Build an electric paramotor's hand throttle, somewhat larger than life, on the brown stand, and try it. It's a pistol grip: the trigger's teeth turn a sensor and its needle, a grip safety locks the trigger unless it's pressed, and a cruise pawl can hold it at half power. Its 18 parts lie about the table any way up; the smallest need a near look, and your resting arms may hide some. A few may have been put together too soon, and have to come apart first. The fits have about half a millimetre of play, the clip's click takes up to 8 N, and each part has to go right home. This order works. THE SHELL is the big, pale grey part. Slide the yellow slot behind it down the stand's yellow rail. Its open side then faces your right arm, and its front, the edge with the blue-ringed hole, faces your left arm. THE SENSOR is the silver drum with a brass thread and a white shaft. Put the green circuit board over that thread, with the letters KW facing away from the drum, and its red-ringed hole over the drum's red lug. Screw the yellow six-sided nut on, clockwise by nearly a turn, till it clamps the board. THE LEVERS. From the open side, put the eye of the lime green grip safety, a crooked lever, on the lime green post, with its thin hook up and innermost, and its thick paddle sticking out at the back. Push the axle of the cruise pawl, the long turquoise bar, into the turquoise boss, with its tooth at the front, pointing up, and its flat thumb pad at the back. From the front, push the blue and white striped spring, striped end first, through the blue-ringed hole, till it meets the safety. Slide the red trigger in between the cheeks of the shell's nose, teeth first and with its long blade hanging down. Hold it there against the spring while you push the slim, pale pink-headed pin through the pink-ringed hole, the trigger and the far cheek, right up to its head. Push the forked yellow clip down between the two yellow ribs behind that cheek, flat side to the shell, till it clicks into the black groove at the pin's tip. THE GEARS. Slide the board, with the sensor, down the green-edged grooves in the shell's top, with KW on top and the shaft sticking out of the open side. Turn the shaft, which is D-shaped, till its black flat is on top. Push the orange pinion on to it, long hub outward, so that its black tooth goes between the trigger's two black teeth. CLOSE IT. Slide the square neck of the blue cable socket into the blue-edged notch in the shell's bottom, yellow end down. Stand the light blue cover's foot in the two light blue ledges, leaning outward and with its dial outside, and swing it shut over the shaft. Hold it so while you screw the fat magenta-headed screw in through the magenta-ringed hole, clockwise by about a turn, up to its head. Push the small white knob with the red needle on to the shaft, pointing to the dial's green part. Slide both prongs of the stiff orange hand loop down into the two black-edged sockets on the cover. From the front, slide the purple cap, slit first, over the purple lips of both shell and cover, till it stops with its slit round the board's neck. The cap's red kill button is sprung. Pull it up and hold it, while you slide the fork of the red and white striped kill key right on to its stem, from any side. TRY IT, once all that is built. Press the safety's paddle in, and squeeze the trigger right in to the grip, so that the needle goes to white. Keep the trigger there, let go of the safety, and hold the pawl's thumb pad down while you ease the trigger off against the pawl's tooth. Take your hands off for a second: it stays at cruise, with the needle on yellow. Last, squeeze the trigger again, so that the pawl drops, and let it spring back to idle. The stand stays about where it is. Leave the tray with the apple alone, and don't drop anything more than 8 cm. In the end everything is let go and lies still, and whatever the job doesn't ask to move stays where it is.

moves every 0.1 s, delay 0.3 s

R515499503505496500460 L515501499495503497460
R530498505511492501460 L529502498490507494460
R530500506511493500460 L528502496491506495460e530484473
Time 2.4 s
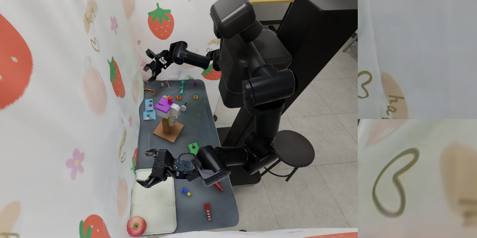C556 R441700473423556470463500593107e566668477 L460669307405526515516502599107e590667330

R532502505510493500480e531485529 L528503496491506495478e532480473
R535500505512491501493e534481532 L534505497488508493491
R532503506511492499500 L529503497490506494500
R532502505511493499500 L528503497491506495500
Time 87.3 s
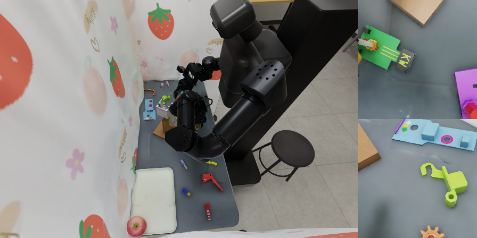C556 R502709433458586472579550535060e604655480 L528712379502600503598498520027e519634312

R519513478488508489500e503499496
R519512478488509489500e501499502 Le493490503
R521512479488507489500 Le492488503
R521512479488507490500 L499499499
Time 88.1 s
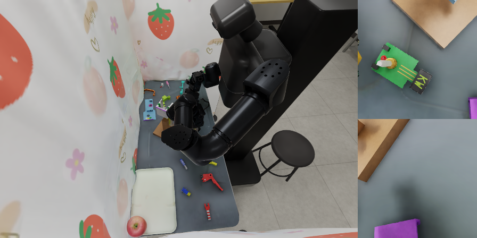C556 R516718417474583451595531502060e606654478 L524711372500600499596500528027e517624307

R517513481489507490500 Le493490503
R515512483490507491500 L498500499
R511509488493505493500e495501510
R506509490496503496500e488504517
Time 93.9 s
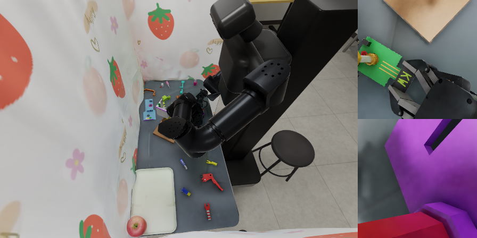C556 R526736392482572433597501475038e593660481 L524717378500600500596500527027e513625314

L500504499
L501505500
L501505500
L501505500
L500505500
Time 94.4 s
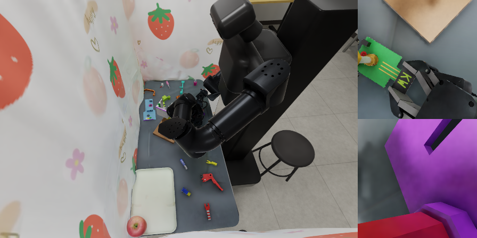C556 R526736392482572433597501475038e593660481 L524718378500600500596500527027e513625314

L501505500
L501504500
L501504500
L500505500
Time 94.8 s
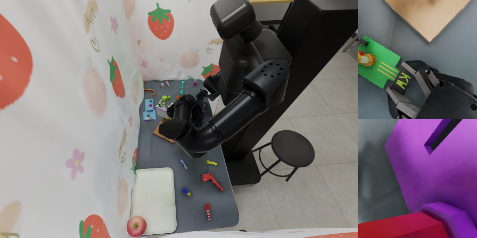C556 R526736392482572433597501475038e593660481 L524720378500600500596500527027e513626314

L501505500
L501505500
L501505500
L501505499
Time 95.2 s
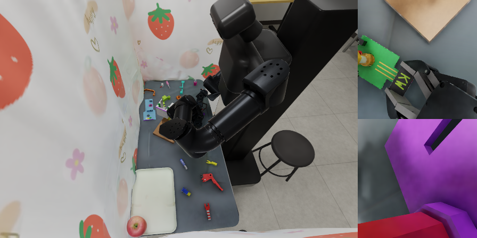C556 R526736392482572433597501475038e593660481 L524721378500600500596500527027e514627315

L501505500
L500505500
L500504500
L501504499
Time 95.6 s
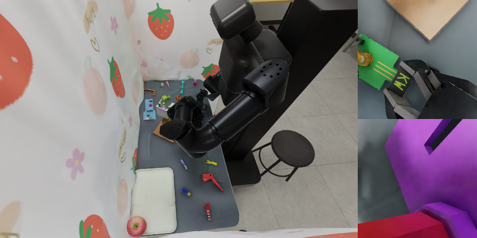C556 R526736392482572433597501475038e593660481 L524723378500600500596500527027e514628315

L501505500
L501505500
L501505500
L501505500
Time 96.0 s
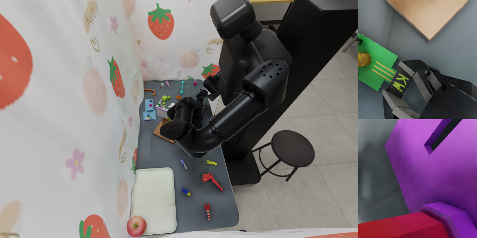C556 R526736392482572433597501475038e593660481 L524725378500600500596500527027e514629315

L501505500
L500505500
L501505499
L501504500
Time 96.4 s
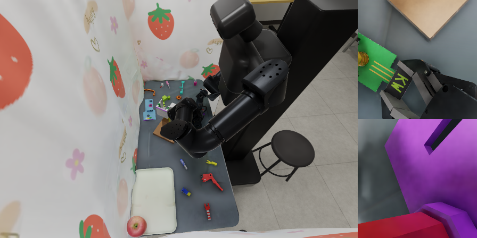C556 R526736392482572433597501475038e593660481 L524727378500600500596500527027e515629316

L501504500
L500505500
L501505499
L501504500
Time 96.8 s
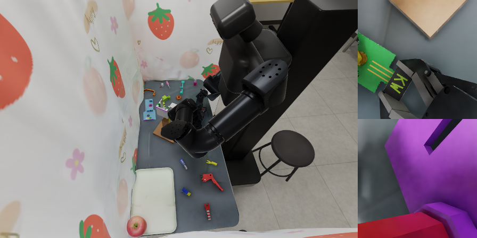C556 R526736392482572433597501475038e593660481 L524728378500600500596500527027e515630316

L501503500
L500503500
L500503500
L500503500
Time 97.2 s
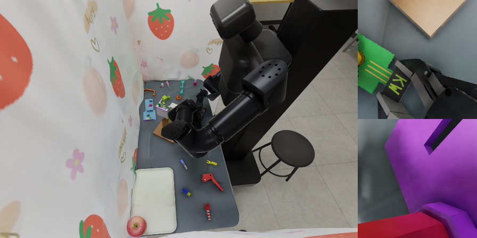C556 R526736392482572433597501475038e593660481 L524730378500600500596500527027e515631316

L501503500
L501503500
L500503499
L500503499
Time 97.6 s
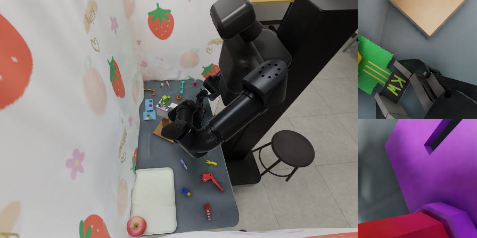C556 R526736392482572433597501475038e593660481 L524731378500600500596500527028e515631317

L500503500
L500503500
L501503500
L500500500
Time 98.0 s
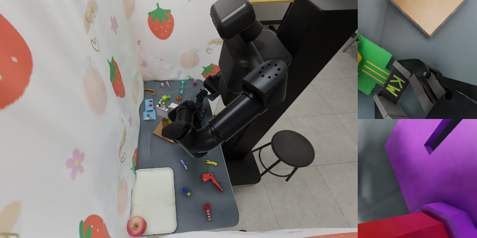C556 R526736392482572433597501475038e593660481 L524732378500600500596500527028e515632317

hold
L500499500
L500498500
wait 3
L499499500500504500490
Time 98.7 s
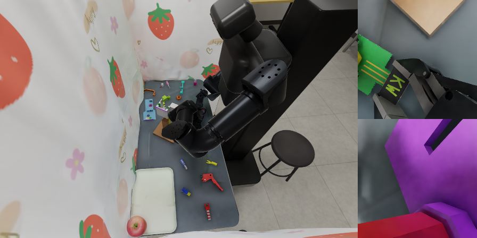C556 R526736392482572433597501475038e593660481 L524732378501600500596500528028e515632317

L500500499500508500490
L500500500500512500490
L500500500500514500490
L500499500500514501490
L500500499500514501490
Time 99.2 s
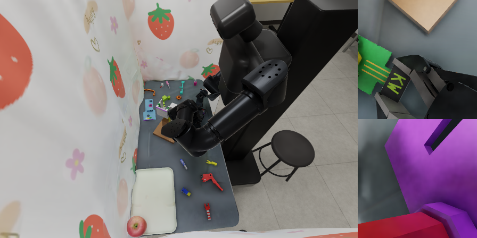C556 R526736392482572433597501475038e593660481 L524732378501600500598499520028e514631318

L500500499500514500490
L500499499500514500490
L500499499500514500490
L500500499499513500490e496496505
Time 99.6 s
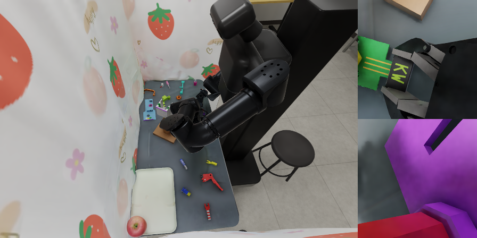C556 R526736392482572433597501475038e593660481 L524732378500600500600500500028e511628321

L500500499499513500490e497497505
L501500500500513500490
L501500499500513500490
L500500499500513500490
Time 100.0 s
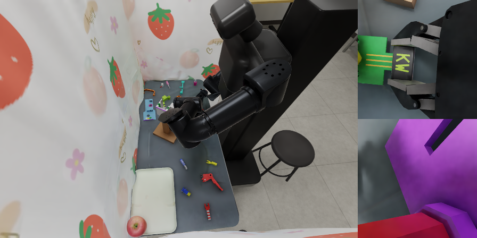C556 R526736391482572433597501475038e593660481 L524732378501600500598499480028e509625324

L500500499500513500490
L500500499500513501490e497495503
L500500499500513501490e498497502
L501500499500512500490
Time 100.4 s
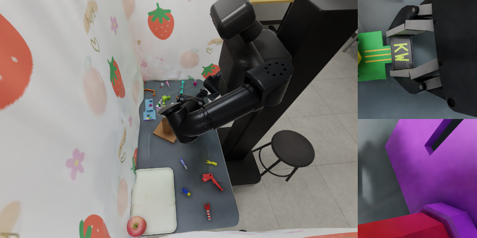C556 R526736391482572433597501475038e593660481 L524732378501600500593499463028e506621327

L501500499500513500490
L500500499500514500490
L500500498499514500490e498494503
L500500498499515500490e499497500
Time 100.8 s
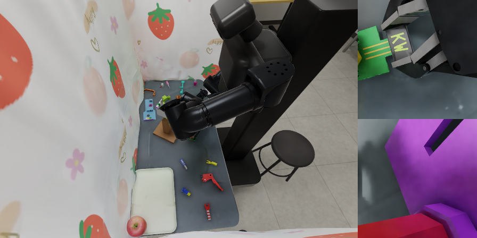C556 R526736392482572433597501475038e593660481 L524732378500600500584500446028e505618329

L501501499500514500490
L501500498500515500490
L500500498500516500490
L500500498500517500490e499495500
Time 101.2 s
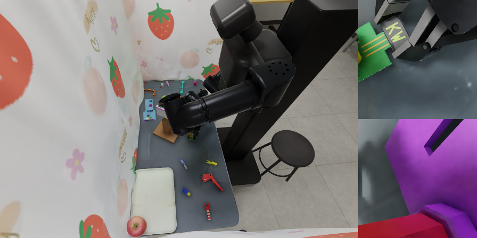C556 R526736392482572433597501475038e593660481 L524732378500600500571500430028e503615331

L500500498499518500490e500498497
L501501498500516500490
L500501499500517500490
L500500498499519500490
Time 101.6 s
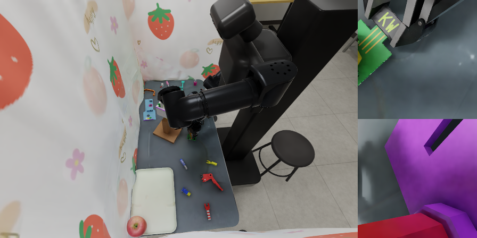C556 R526736392482572433597501475038e593660481 L524732378500600500552500414028e502611335

L500500498499520500490e499496500
L500500498500521500490e501499494
L500501499501519500490
L500501499500521500490
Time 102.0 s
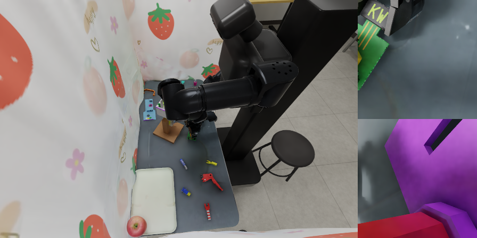C556 R526736391482572433597501475038e593660481 L524732378500600500527500404028e500607338

L499500499499522500490e499495504
L500500500500500500490
L500500500500500500490
L501500500500506500490
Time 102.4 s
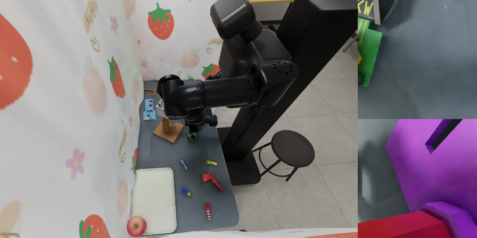C556 R526736391482572433597501475038e593660481 L524732378500600500497500400028e500605340

L500500500499504500490
hold
L500500500500504500490
L500500500500507500490
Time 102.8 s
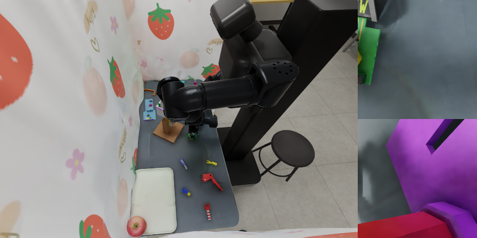C556 R526736391482572433597501475038e593660480 L524732378500600500493500400027e500606338

L500499500500512500490e501501493
L500499500500515500490e501503489
L500500500500500500490
L500500500500500500490
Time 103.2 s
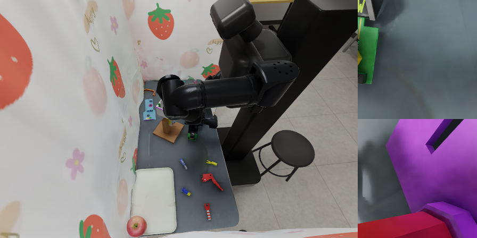C556 R526735391482572432597501475038e593660480 L524732378500600500484500401027e500605339

L501500500500503500490
hold
hold
hold
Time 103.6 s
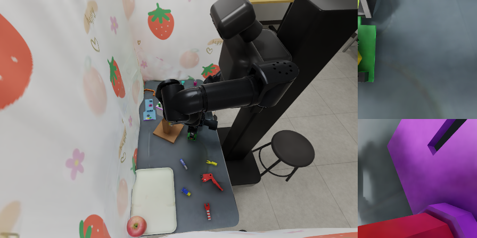C556 R526735391482572432597501475038e593660480 L524732378500600500477500403027e501606336

L500500500500500500522
L500500500500500500522
L500500500500500500519
L500500500500500500506
hold
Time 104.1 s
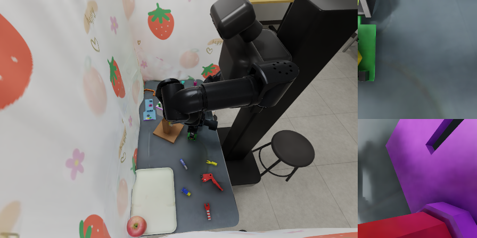C556 R526736391482572433597500475038e593660480 L524732378500600499476499403036e500606336

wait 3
L500500500500495500500
L500500500500490500500
L501500500501481500500e511521465
L502500501501474499500e516529457
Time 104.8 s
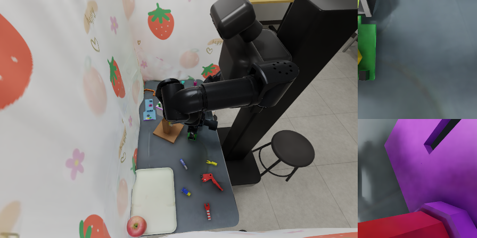C556 R527736391482572433597500475038e593660480 L524732378499600499477499403048e501607335

L505501501501468498500
L505501503501467499500
L505501502501467500500
L505501502501468499500e522532478
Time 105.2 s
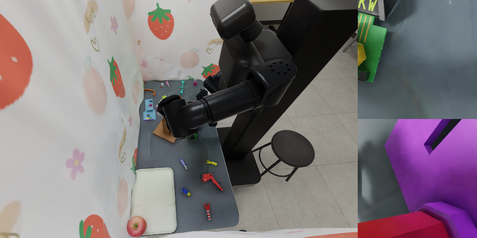C556 R526736391482572433597500475038e593660480 L523732377499600499507499400048e505614325

L505501502501469499500e524532481
L505501502501469499500
L506501502501480499500
L504501502501490499500
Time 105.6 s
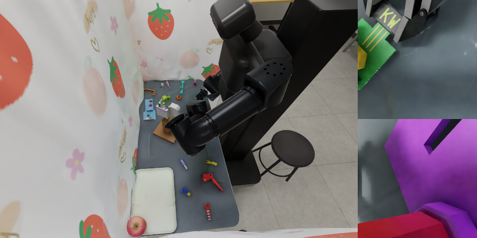C556 R526736392482572433597501475038e593660480 L522732377498600499552500414048e512625316

L502501500500495499500
hold
hold
hold
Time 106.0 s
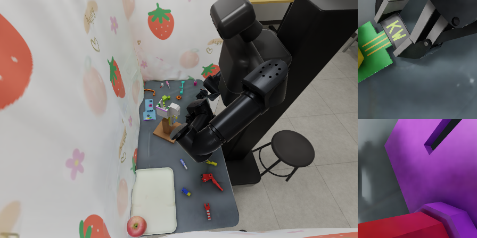C556 R526736391482572433597501475038e593660480 L524732378500600499571500430048e517632313

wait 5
L500499500
L500498499
L501498500
hold
hold
hold
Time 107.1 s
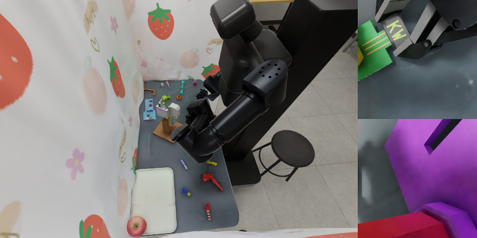C556 R526736391482572433597501475038e593660480 L524732378500600499572499431048e518633313

L500499500500501500460
L500499500500501500460
L500500500500501500464
L501500500500500500474
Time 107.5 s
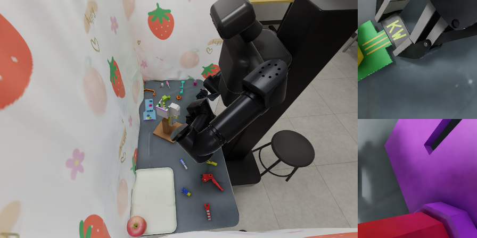C556 R526736391482572433597501475038e593660480 L524732378500600499572499431042e518632313

L501500500500500500474
L501500500500500500474
L501501500500504500490
L501501500500508500490
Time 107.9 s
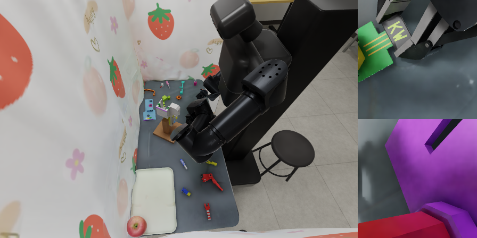C556 R527736391482572433597501475038e593660480 L524731378500600499572500431027e517632313

L500500499500513500490
L500500499500516500490
L500500499500517500490
L500500499499517500490
L500500499499517499490
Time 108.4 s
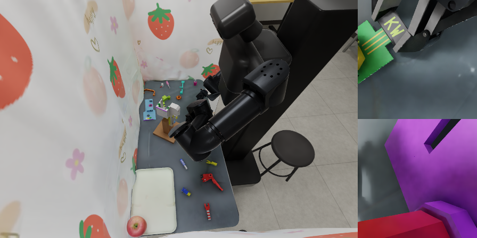C556 R527736391483572433597500475038e593660481 L524732378499600500562500422027e515629314

L500501499500518499490
L500501499500519500490
L500500499499520500490
L500500499499521500490
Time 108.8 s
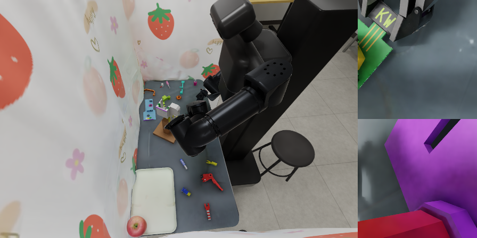C556 R527736391483572433597500475038e593660481 L524732378500600500541500409027e511623317

L500501499500522500490e494490506
L500501498500525500490e495491505
L500501498500526500490
L500500498499528500490
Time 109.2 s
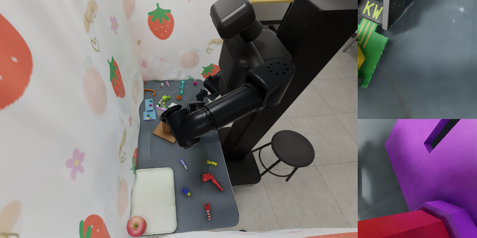C556 R527736391483572433597500475038e593660481 L524732378500600500512500401027e507617321

L500500498499529500490
L500501498499530500490e497495507
L500501498499530500490e500500502
L500501499499526499490
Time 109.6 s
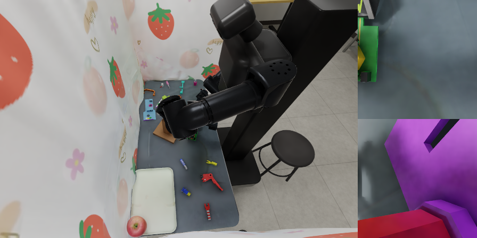C556 R527736391483572433597500475038e593660481 L524732378499600501473500404027e504612326

L500501498499526499490
L500501498499526500490e499500506
L500500498499525500490e501504500
L501501499500522499490
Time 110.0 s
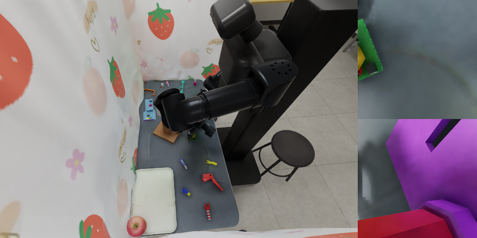C556 R527736391483572432597500476038e593660480 L524732378500600500435500424027e502610330

L500501498500523499490
L500501498499523500490e500502505
L500501498499522500490e501506500
L501501498500520499490
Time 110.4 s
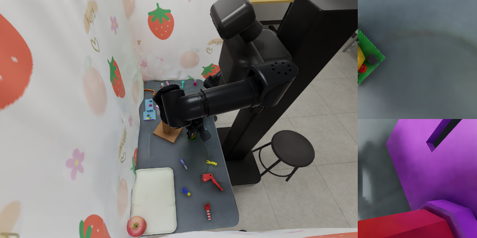C556 R527736391483572432597500475038e593660480 L524732378500600501412500453027e501609334

L500501498499520500490
L500501497499520500490e501504502
L500500497499520500490e502508496
L501501497499518500490
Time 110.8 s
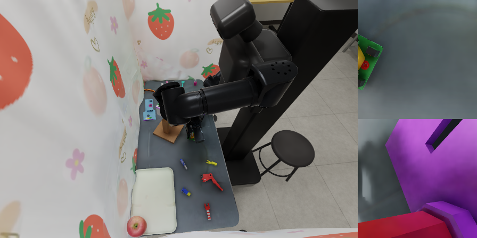C556 R526736391482572433597500475038e593660480 L524732379500600501401500483027e501609336

L501501497499519500490
L501500497499519500490e500502501
L501500496499519500490e501505496
L501501497499516499490
